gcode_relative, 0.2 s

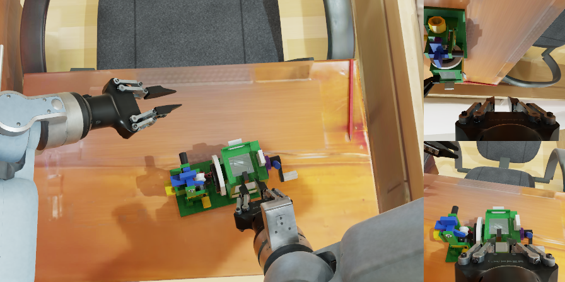R 343 -79 113, 66 13 -74, 19 -98 0, 20. L 471 42 192, 33 -76 -57, 94 33 10, 24. Camera 102 -2 1099, 31 -2 -95, -5 -100 0

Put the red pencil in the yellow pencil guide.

T1 G91 G1 X-4.9 Y-6.6 Z16.6 A-2.0 B-0.4 C2.4 S19.8
T2 G91 G1 X0.0 Y0.0 Z0.0 A0.0 B0.0 C0.0 S24.1
